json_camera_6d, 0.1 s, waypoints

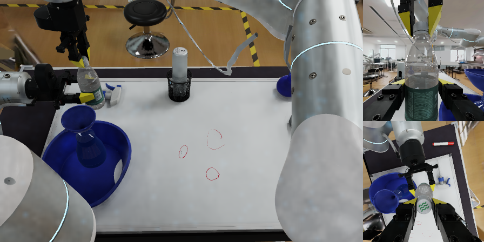R -273 -161 820, -2 65 76, 22 -74 64, 30. L -266 -101 891, 100 -1 2, 2 76 -65, 59. Camera 813, 2 -64 -76
{"right": {"position": [-0.273, -0.161, 0.820], "rotation": [-0.975, -0.180, 0.131, 0.222, -0.737, 0.639], "gripper": 0.030}, "left": {"position": [-0.266, -0.101, 0.891], "rotation": [0.013, -0.647, -0.762, 0.021, 0.762, -0.647], "gripper": 0.059}}

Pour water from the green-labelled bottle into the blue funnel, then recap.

{"right": {"position": [-0.272, -0.165, 0.817], "rotation": [-0.974, -0.184, 0.133, 0.226, -0.736, 0.638], "gripper": 0.000}, "left": {"position": [-0.267, -0.101, 0.891], "rotation": [0.014, -0.648, -0.761, 0.023, 0.761, -0.648], "gripper": 0.018}}
